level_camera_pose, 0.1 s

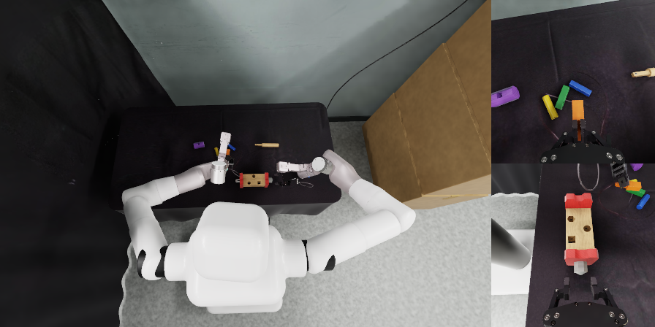R 169 1115 331, -65 76 0, -2 -2 100, 37. L -87 1128 452, 7 80 60, 99 1 -12, 5. Camera 1189, 1 94 35, 100 -1 0
R542779333435576500498498600037 L478782363507580560599501488005

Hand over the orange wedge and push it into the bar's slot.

R538773334435576498495498600038 L478780361515578561598497480000
